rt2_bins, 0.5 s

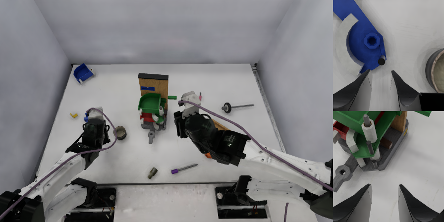R 236 -52 232, 83 39 -40, 41 -91 -2, 26. L 264 288 60, 76 18 -63, 18 -98 -6, 20. Camera -109 9 852, 53 -2 -85, -2 -100 1

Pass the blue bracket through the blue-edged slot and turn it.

0 128 128 128 128 128 128 182 138 130 120 128 128 128 201
